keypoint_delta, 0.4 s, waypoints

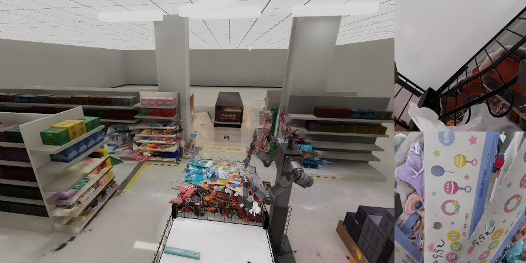R 648 1350 2296, -26 96 -12, 20 18 96, 80. L 446 1333 1470, 3 100 1, -57 1 82, 80. Camera 1596, 0 34 94, 100 0 0

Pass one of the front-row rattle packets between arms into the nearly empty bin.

R535540596455424443482503401 L500500500500500500500500500
